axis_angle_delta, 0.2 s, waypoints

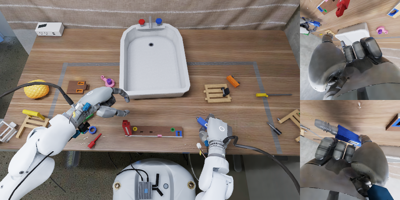R 434 -213 64, 35 1 -94, -71 65 -26, 13, tips -43 -153 229, -47 -179 233, -20 -142 134, 1 -143 131, 21 -149 123. L 456 97 215, -2 -57 -82, 99 7 -7, 34, tips -67 144 220, -66 187 220, -32 149 122, -11 151 120, 9 156 112. Camera 158 9 845, 46 1 -89, -1 -100 -1

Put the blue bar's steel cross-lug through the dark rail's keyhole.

right position: -0.2 0.5 0.5; rotation: -0.70 -0.18 0.70 7.2; gripper: 0.0; thumb: 0.0 0.0 0.0
left position: 0.7 -3.8 -0.8; rotation: -0.59 0.72 0.36 1.5; gripper: 3.6; thumb: 0.0 0.1 0.0; index: 0.0 0.0 0.0
